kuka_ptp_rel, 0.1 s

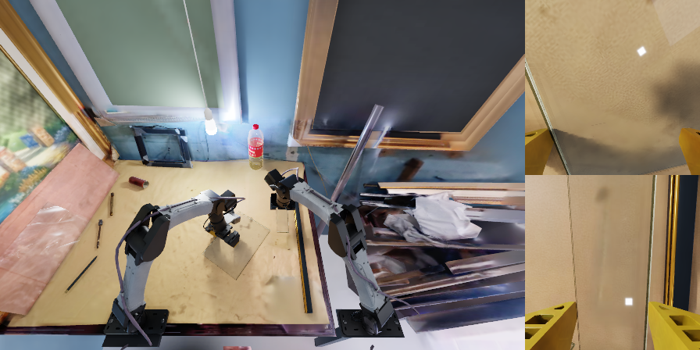R joints 37 135 121 -63 12 36, 432 -117 77, 30 -2 -95, -1 -100 2, 52. L joints -37 126 94 -63 12 -2, 297 137 22, -19 -12 -98, -54 -82 20, 94. Camera -108 -27 888, 67 0 -74, 0 -100 0

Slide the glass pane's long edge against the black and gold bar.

R: GRIP(47.1)
L: PTP_REL {A1 -0.76, A2 -0.43, A3 -0.68, A4 0.71, A5 0.01, A6 -1.59}
